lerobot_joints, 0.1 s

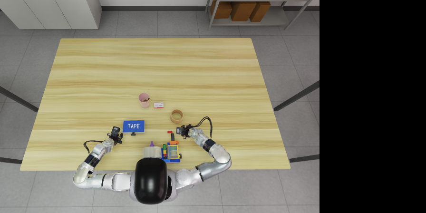R joints -80 -83 96 -18 39 19 29, 288 -164 110, 34 34 -88, -94 9 -33, 35. L joints -3 82 -10 -26 -89 43 17, 270 221 102, 61 -15 -78, 26 97 1, 31. Camera 14 -26 1101, 40 0 -92, 0 -100 0
{"right_j1.pos": -79.6, "right_j2.pos": -83.0, "right_j3.pos": 96.4, "right_j4.pos": -17.7, "right_j5.pos": 38.7, "right_j6.pos": 19.2, "right_j7.pos": 28.7, "right_grip.pos": 41, "left_j1.pos": -3.0, "left_j2.pos": 81.5, "left_j3.pos": -10.1, "left_j4.pos": -25.6, "left_j5.pos": -88.8, "left_j6.pos": 43.5, "left_j7.pos": 17.1, "left_grip.pos": 37}

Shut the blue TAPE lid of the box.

{"right_j1.pos": -77.8, "right_j2.pos": -86.1, "right_j3.pos": 96.5, "right_j4.pos": -11.6, "right_j5.pos": 37.4, "right_j6.pos": 7.1, "right_j7.pos": 33.8, "right_grip.pos": 42, "left_j1.pos": 1.2, "left_j2.pos": 84.0, "left_j3.pos": -4.2, "left_j4.pos": -25.6, "left_j5.pos": -88.4, "left_j6.pos": 39.4, "left_j7.pos": 12.6, "left_grip.pos": 45}
